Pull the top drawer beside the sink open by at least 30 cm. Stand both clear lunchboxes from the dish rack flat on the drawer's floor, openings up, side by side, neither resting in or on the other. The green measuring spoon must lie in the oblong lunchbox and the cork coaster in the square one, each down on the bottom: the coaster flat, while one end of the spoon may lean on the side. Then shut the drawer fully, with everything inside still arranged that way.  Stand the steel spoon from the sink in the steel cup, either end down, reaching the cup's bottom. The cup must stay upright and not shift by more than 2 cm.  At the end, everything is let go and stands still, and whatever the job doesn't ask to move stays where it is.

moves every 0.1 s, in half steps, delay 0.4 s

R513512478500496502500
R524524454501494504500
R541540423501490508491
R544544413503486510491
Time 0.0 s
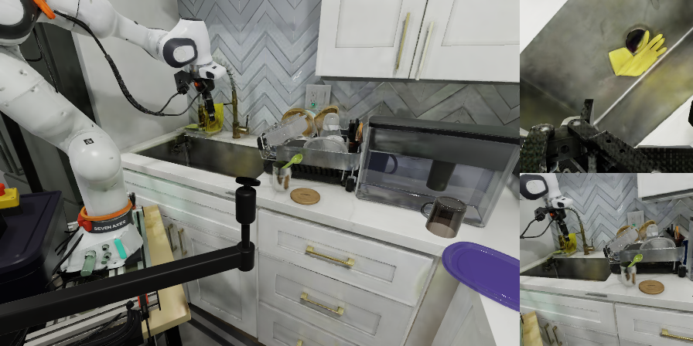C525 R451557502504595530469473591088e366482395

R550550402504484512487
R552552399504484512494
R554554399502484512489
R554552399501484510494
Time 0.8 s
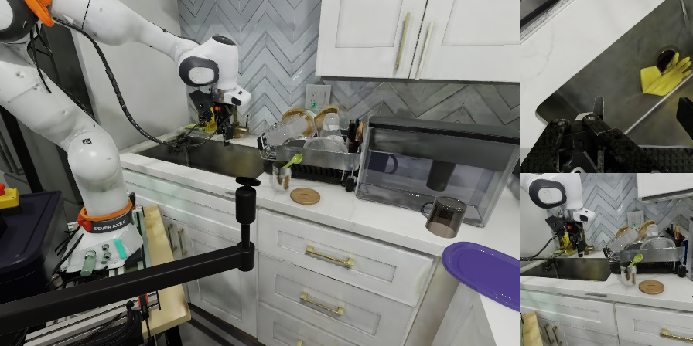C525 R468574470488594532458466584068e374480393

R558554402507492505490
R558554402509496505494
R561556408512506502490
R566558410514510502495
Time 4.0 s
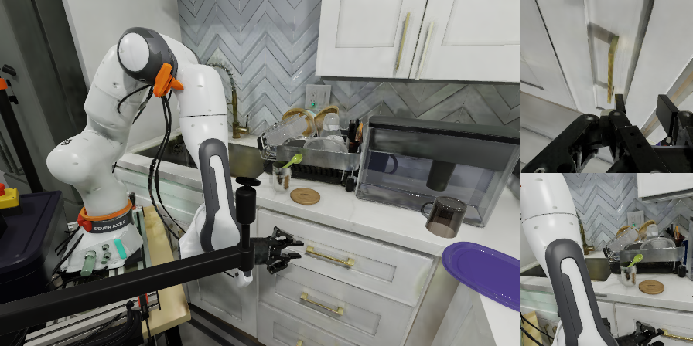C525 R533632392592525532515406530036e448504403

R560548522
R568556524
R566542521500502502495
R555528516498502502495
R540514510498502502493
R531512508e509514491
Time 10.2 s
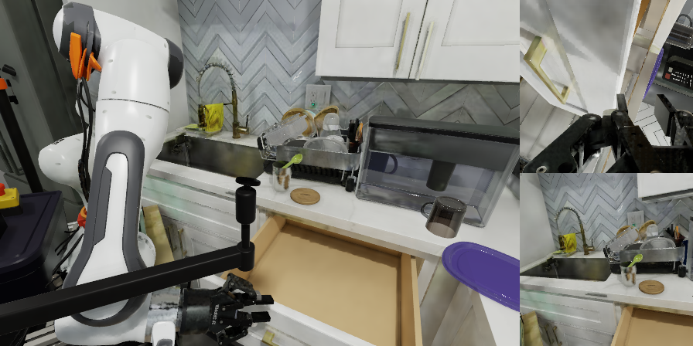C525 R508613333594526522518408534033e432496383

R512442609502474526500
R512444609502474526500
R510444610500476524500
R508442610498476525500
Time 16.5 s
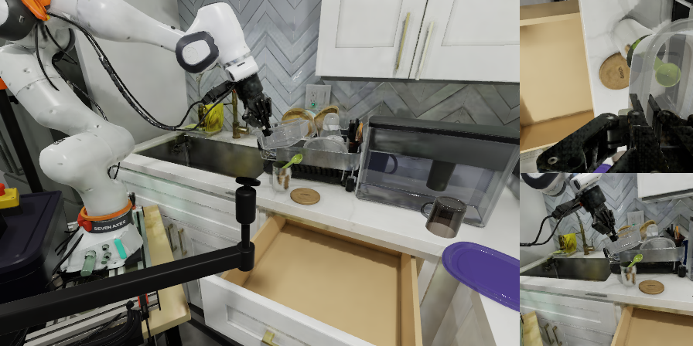C525 R509555425539592505551474582010e365482419

R550586416506500511491
R551588422506500511491
R551590422506500511491
R553590421506500511491
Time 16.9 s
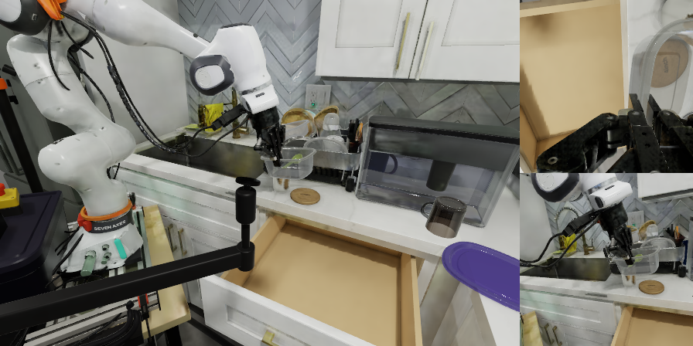C525 R516571405530595509554476581010e383479413

R555590423505500509491
R556592429505500507491
R558592429505500507491
R561594432503500506491
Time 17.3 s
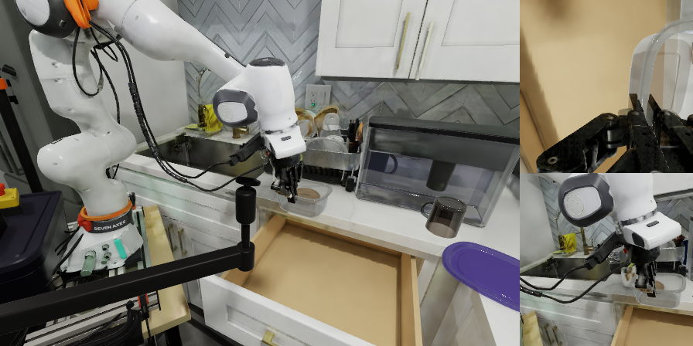C525 R526590388521597512556478580010e405480405

R565594434503500504491
R566596438
R568598440e588586467
R561588449e577584475
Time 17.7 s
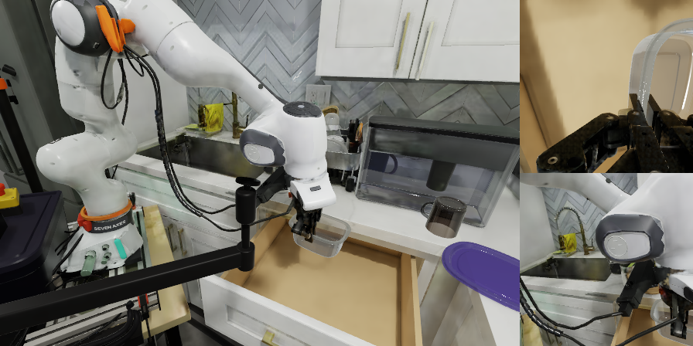C525 R536610373515598515558479579010e427489395

R556578455
R540552470
R527536476
R513514490
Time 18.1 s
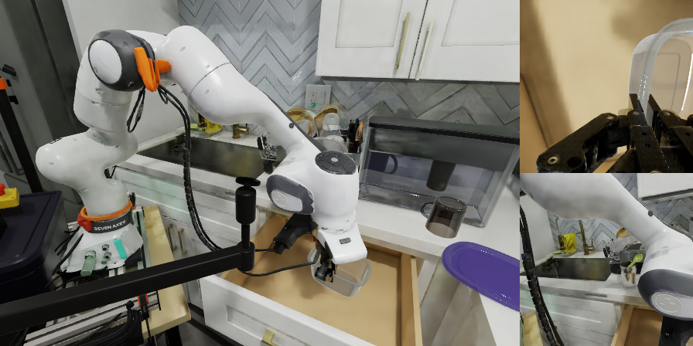C525 R549630360514598516559479578010e444504387

R504502497
hold
hold
hold
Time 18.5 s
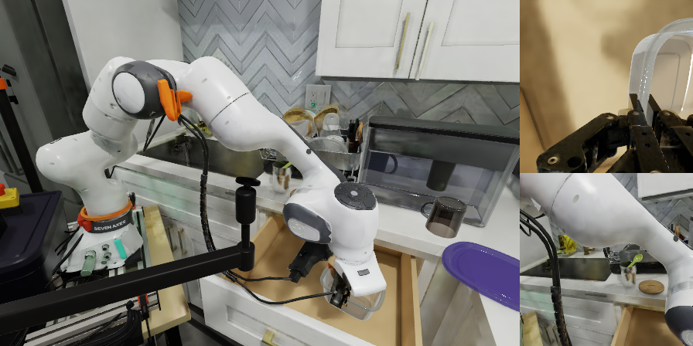C525 R556640354515598516558479578010e453515384

hold
R500516498
R500530498
R500538500
R504532499
R504512501500500500517
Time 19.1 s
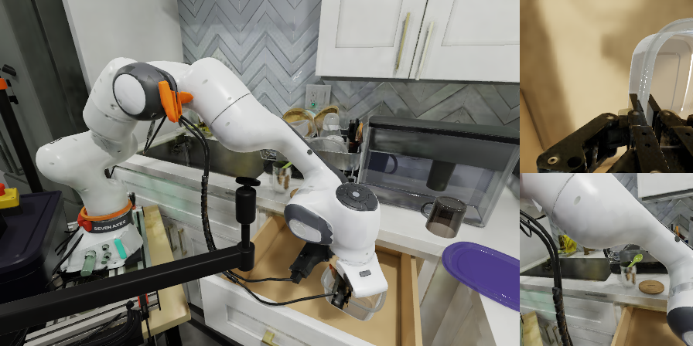C525 R556641354514598516558479578010e453516383

R504502499500500500517
R504500499500500500516
R502502500500500500508
hold
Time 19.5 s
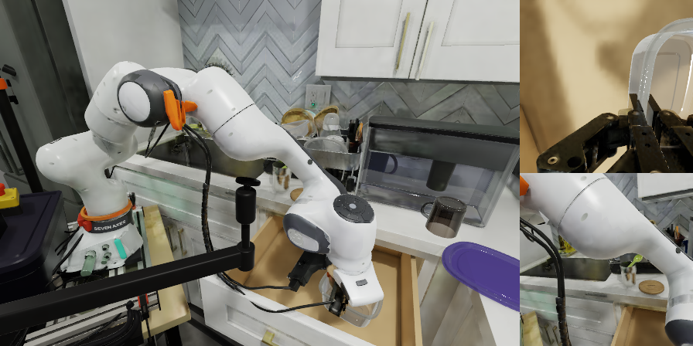C525 R555647354514598516558479578010e455519383

hold
R497474496
R493448491
R481410505
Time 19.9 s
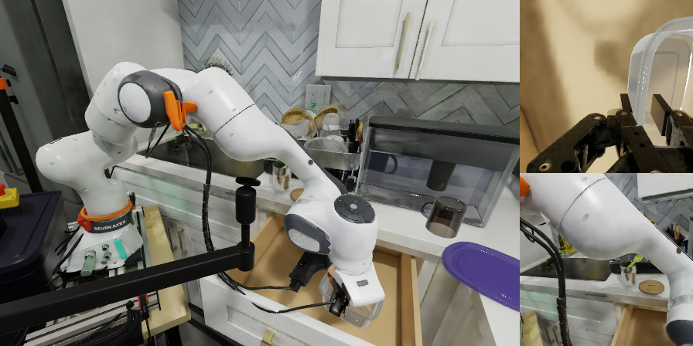C525 R556647354514598516558479579026e454519383

R471396522500500498500
R465404564499500494500
R460420589499500490500
R462430601499500490500
R462428597499500490500
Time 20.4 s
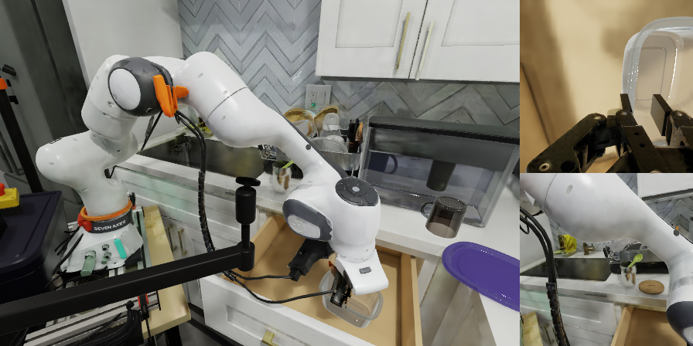C525 R554634354515598516558479579026e450512384

R461424595501500490500
R462426597500500488500
R462428597499500490500
R462426597499502490500
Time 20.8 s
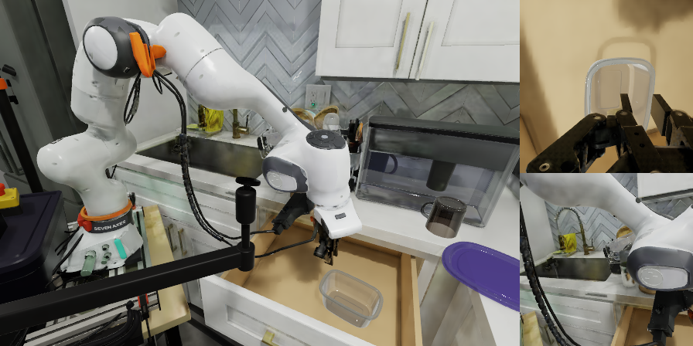C525 R548617371520597515556476579026e437496393

R461426595499500490505
R459428591499500490505
R459428591499500490500
R457426593499500490500
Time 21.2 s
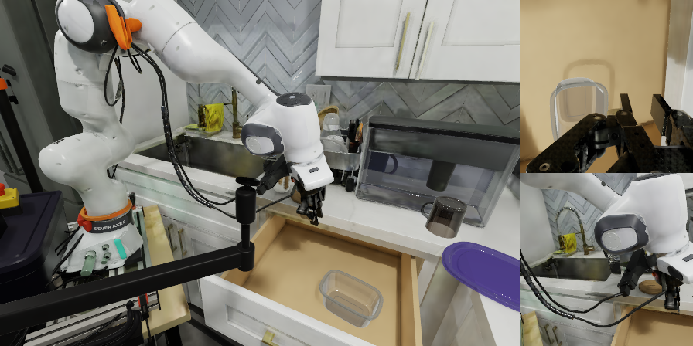C525 R541601392527595515554472579026e421485402

R455428593499500490500
R455430592497500490500
R454430590497502490500
R451430590499502490500
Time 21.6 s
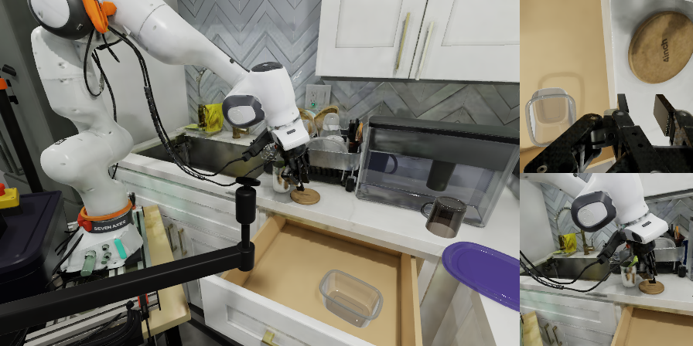C525 R533585412534593515551468580031e403480408

R446430589499500492500
R444432587499500492500
R444432587499500490500
R442434587499500490500e427516501
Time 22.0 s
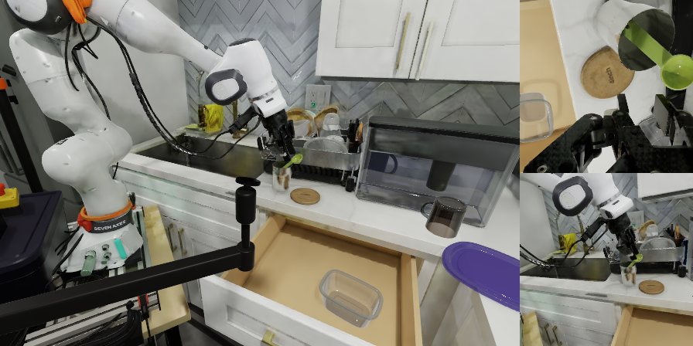C525 R525570431541590514549466580031e386478412

R448444574499500492500e441516499
R457450565499500494500
R472466543
R480476529499502496500
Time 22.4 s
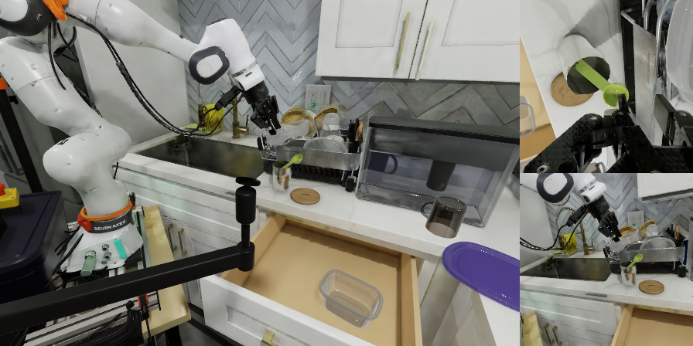C525 R514555451547587514545463581031e370481415

R491490509
hold
R499504496
hold
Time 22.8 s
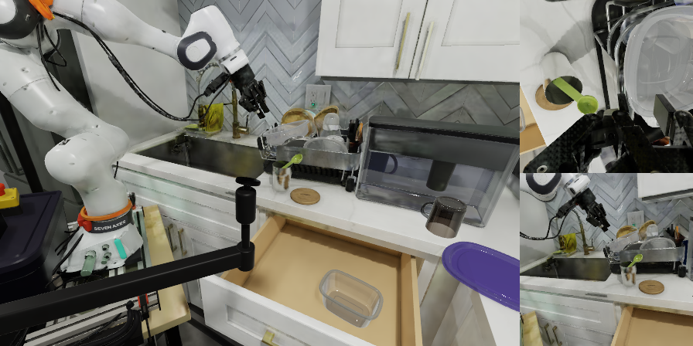C525 R506545463551585514544461581031e361483415

hold
hold
hold
hold
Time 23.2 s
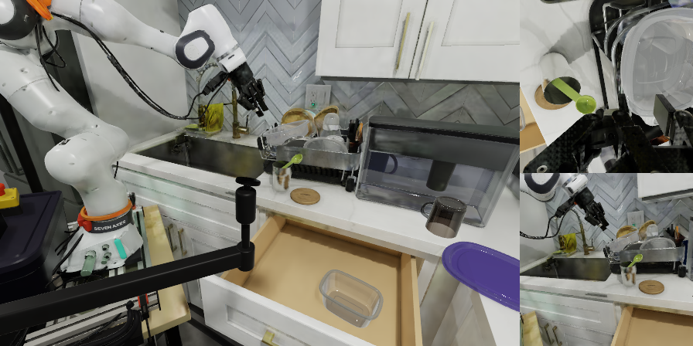C525 R505544464552585513544461581031e359484416

R513522504497500505500
R524544511495500507500
R541572518496502511500
R550580521496504511500
R543572516495504509500
R536554513
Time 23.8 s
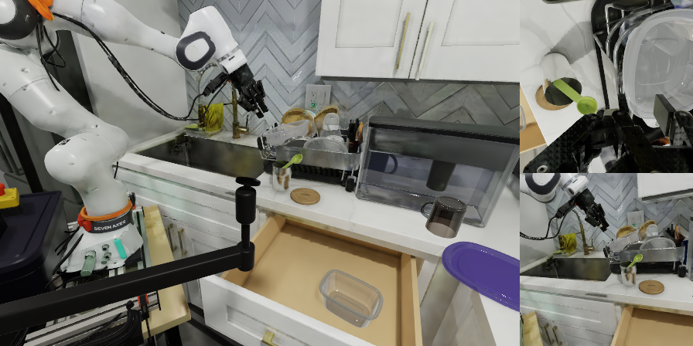C525 R505547464550586512544463581031e362483416

R523536507
R517532506
R510518503500500500469
R504506501500500500469
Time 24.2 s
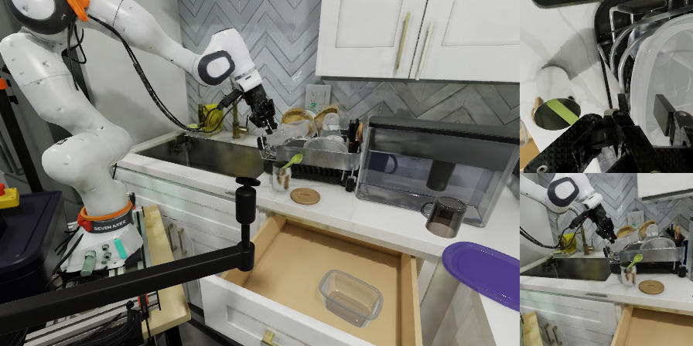C525 R514563467545589508548468582031e377480420

R500498502500500500472
R500498502500500502481
R500500500500500502489
R500500500500500502489
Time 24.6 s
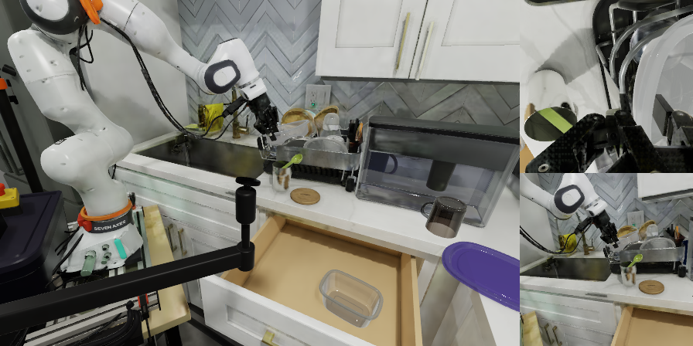C525 R517568468545589508548468582023e383479420

R500500500500500500489
hold
R492474503
R483446507
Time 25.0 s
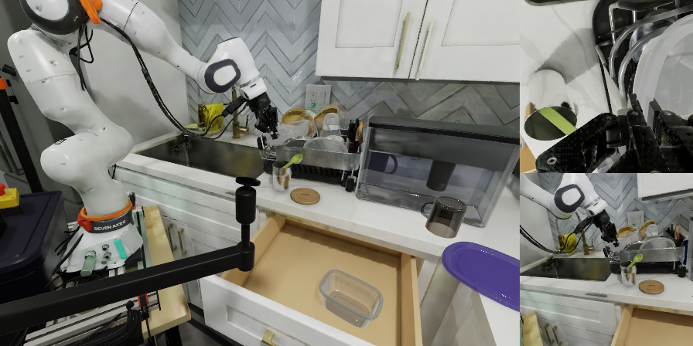C525 R517567468544589508548469582011e382479420

R464428475500502502490
R453434442501502504490
R453460400503502506490
R455476385505502505490
R453484375505502505490
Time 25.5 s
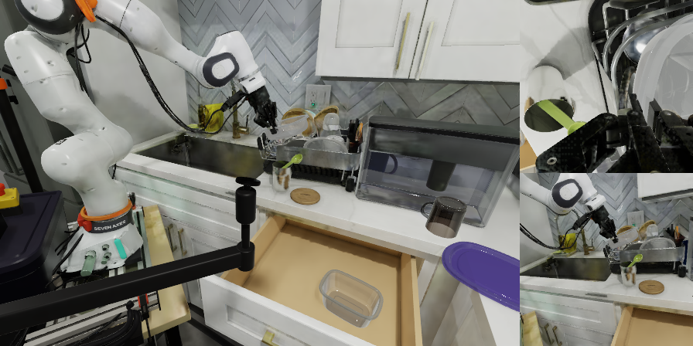C525 R515561468545589508548468582011e378480419

R452480380503502506490
R453482384503504508490
R456484379503504508490
R461502374503504508490
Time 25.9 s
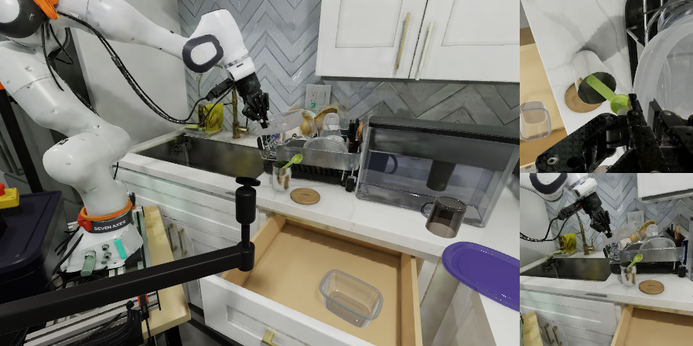C525 R506552448541591509552469580011e363482416

R463514374503504508490
R474542380503504508490
R481558387505504507490
R496584404505504507490
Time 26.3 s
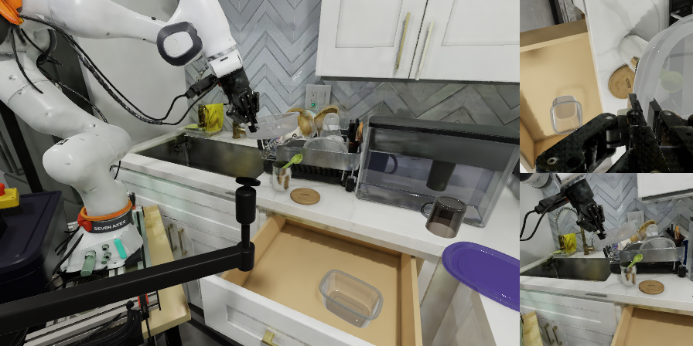C525 R497549423537592510556469577011e353486413

R507596412503504506490
R516610431503504506490
R520614443503504506490
R526618456503504506490
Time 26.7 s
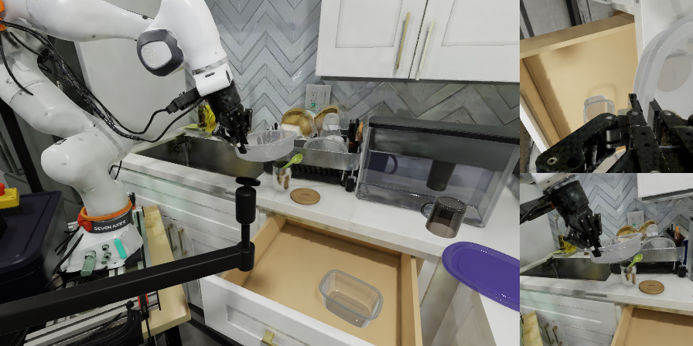C525 R492559398532594512560470574011e354486411

R531620461503504506490
R532622469505504505490
R532620469505504503490
R534620471503502504490
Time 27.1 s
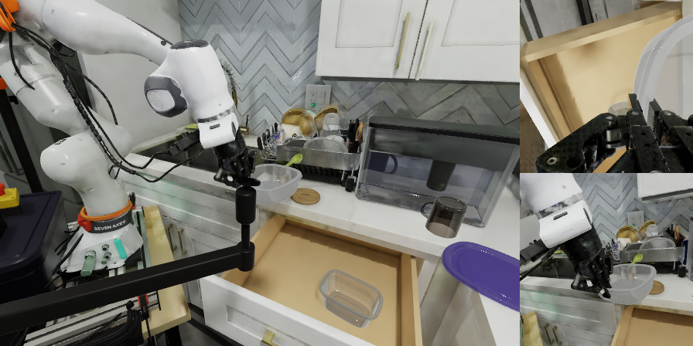C525 R494582384527595513564472571011e369481407

R534622473503502504490
R535624477505504505490
R537622478505504503490
R536604497502502502490
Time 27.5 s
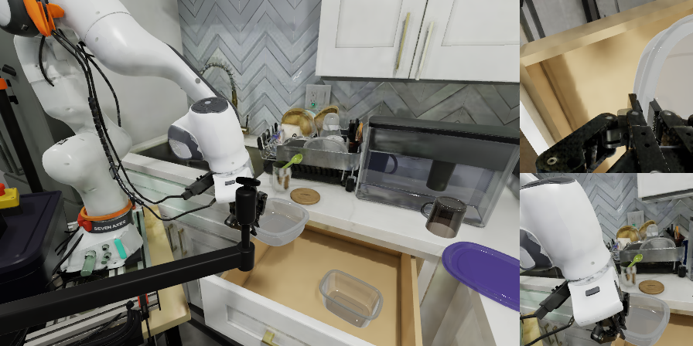C525 R500608377523596515567473569011e396479402

R534590513502502502490
R524554527
R516530528
R507506517
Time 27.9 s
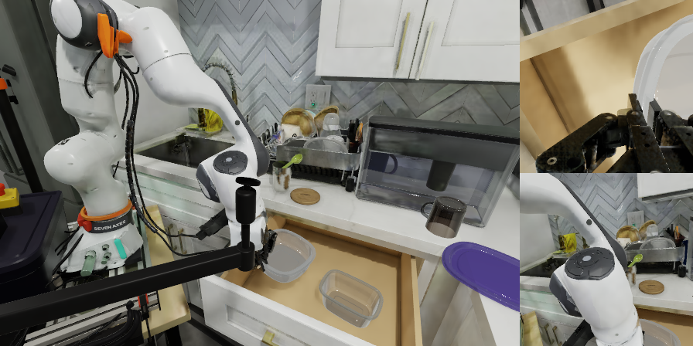C525 R505634373519597517570475567011e424487401

R503500506
hold
hold
hold
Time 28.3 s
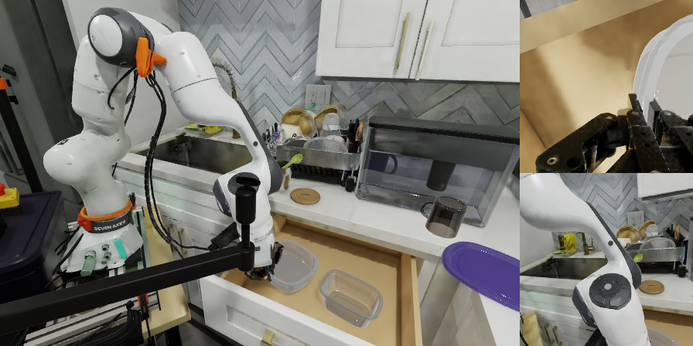C525 R510645377518597517571475566011e436494401

hold
R500512502
R500528502
R500534500
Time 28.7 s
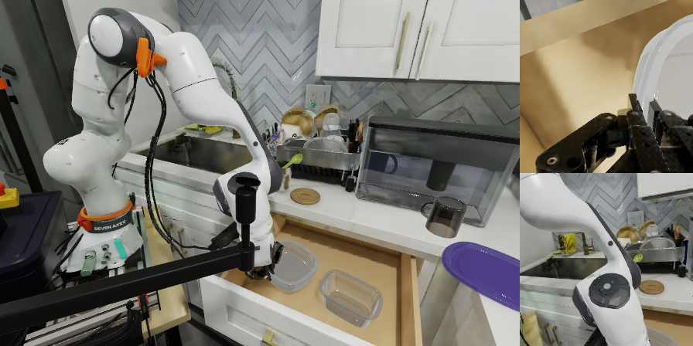C525 R510645377519597517571475566011e436494401

R502530500
R504510501500500498515
R502502500500500498515
R502498498500500500515
R500500498500500500507
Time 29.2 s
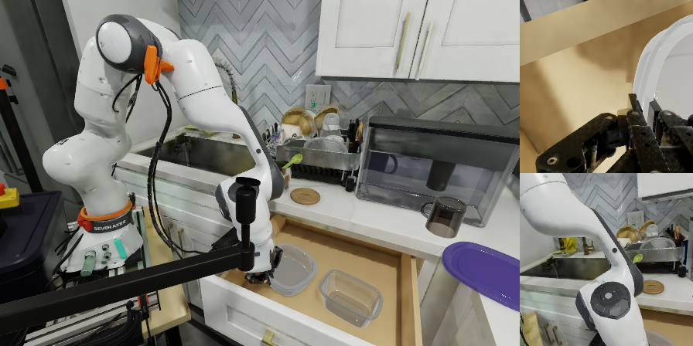C525 R509650378518597517571475566011e439496401

hold
hold
hold
R493472497
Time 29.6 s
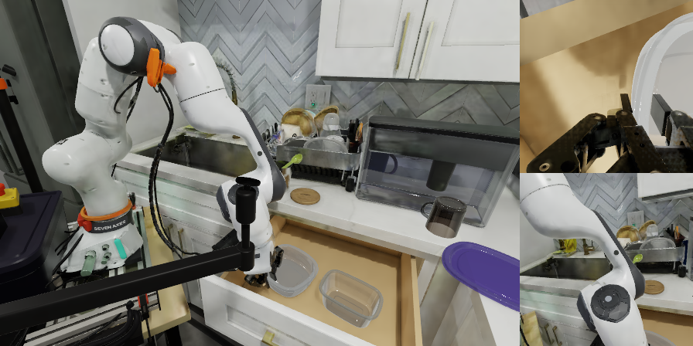C525 R510651378519597517570474566026e440497400

R489446492
R491406509497492496500
R494390529495482495500
R507390562489472492506
R513396573487466492506
R518402578486464490507
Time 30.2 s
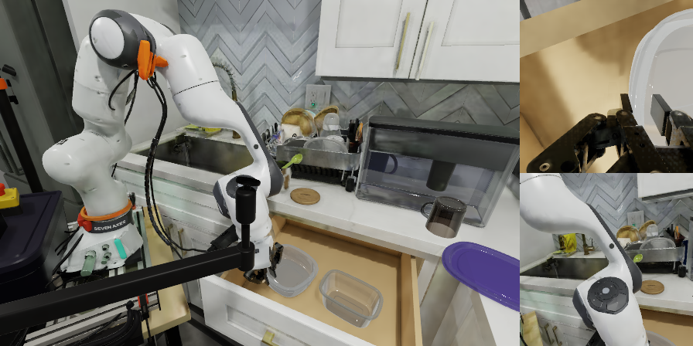C525 R509644377520597517569474567026e434493401

R517402576486464490500
R517400574488464490505
R518400578488464490500
R519402576486464490506
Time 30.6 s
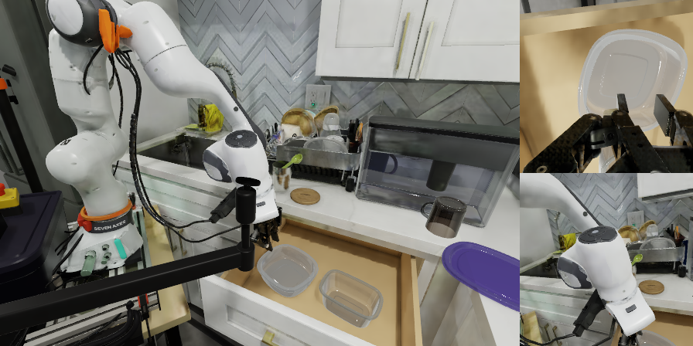C525 R512621390523596515551475583032e415483404

R521402578486466490500
R522402580486466490506
R522402580488464490500
R522404580488462490507
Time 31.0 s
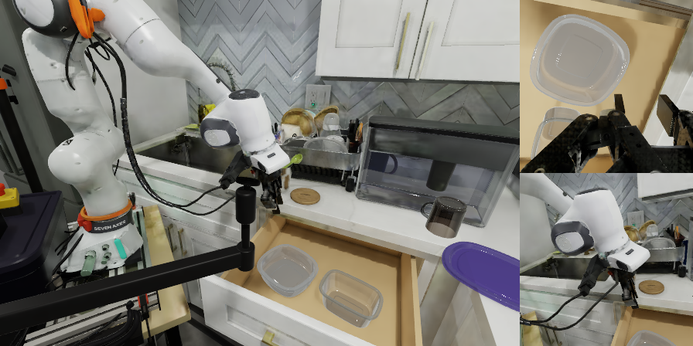C525 R516601406527595513524481595038e400479405

R524406579488462490505
R525426577489468492509
R525442575489472492506
R520470556491480493508
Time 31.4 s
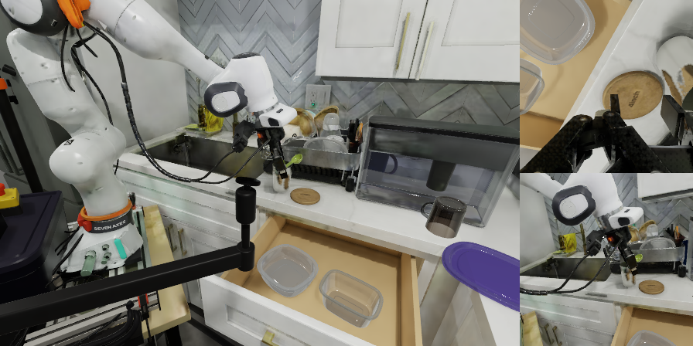C525 R521580423532594512496489599045e391478406

R518486540495488497500
R508498515
R505498505
hold
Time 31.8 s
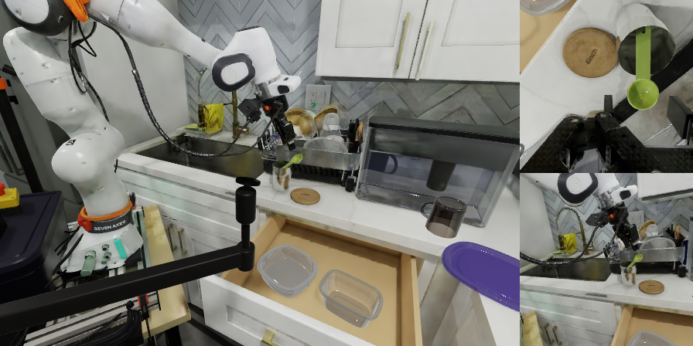C525 R526565439536592512472498596056e390478407

hold
hold
R508524503
R517548506500504500500
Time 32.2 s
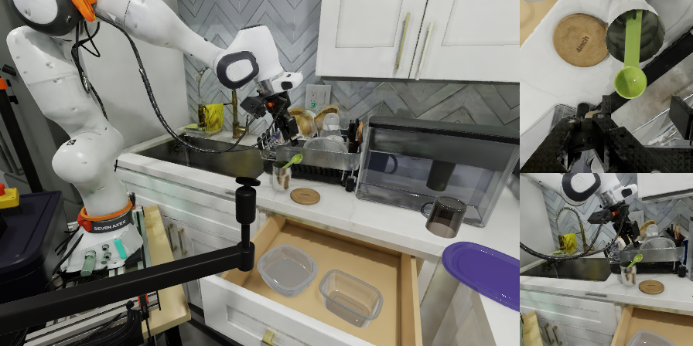C525 R528564442537592512469500595059e392478408

R528568510
R530566512
R522548509
R517534506
R510514503500502498460
R506504501500502500460
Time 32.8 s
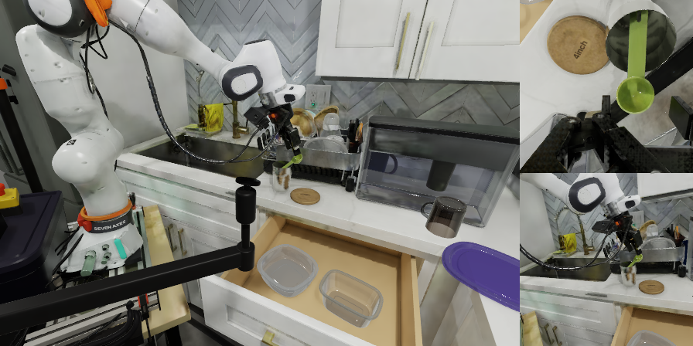C525 R531574443536592511470500596059e398479410

R502498500500500500462
R500500502500500500472
R500500502500500500476
R500500502500500500476
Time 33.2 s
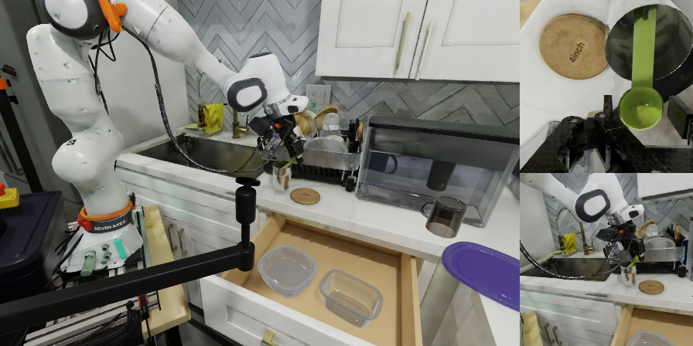C525 R534580444537592511471500596051e404480411

R500500500500500500476
hold
hold
hold
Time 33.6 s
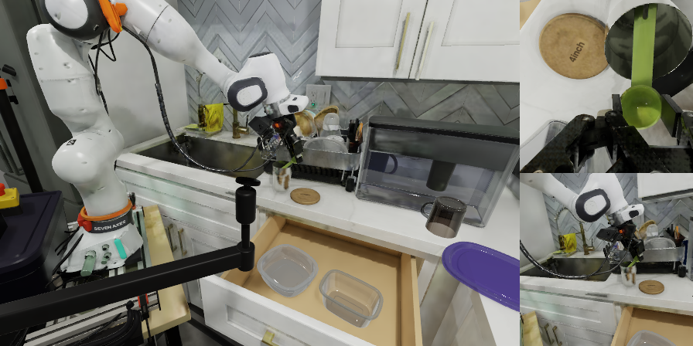C525 R534580444537592511471500596041e403480411

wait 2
R504472501
R508444503
R512414500
R514406498500502502490
R534450455501514506490
R548494412502524512490
R558540384500530514490
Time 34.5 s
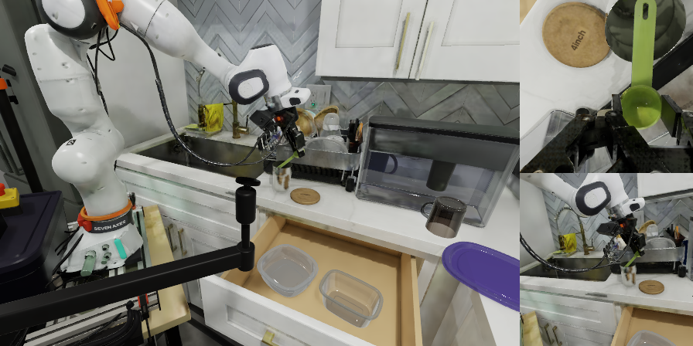C525 R535572445537592511471500596041e403479410

R555550395502530514490
R543564407502530514490
R540574403502532514490
R537584410502530514490
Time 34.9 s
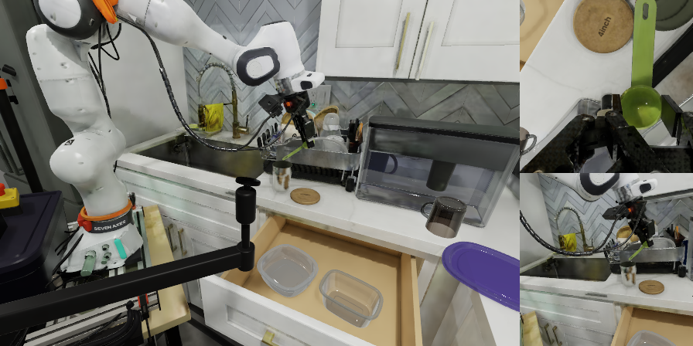C525 R542565432534594508484498599041e405480409

R536584416502530514490
R532586414502530514490
R532590414502530514490
R532592416504530514490
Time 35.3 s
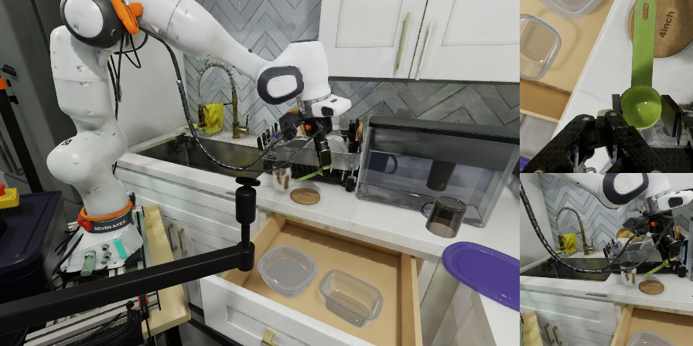C525 R551579411525597502507496600041e420485408

R533592418504530514490
R533590418502528514490
R533592418502528514490
R534592418502526512490
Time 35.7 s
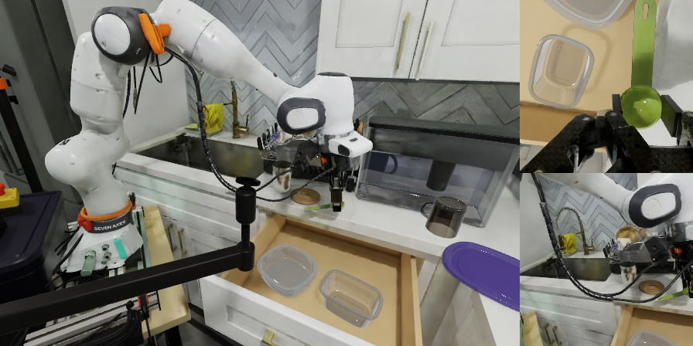C525 R557598393515599500530496595041e435494405

R536590414502524512490
R535576424501518508490e557596475
R535566434501512506490e547594477
R528544457
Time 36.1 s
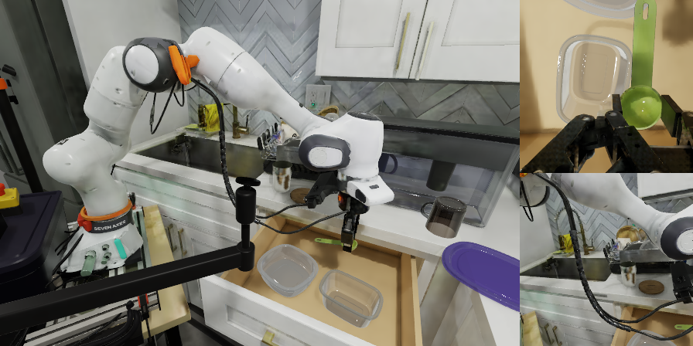C525 R563619375506600499550498587041e450508400

R520528471
R510506486
hold
R501498504
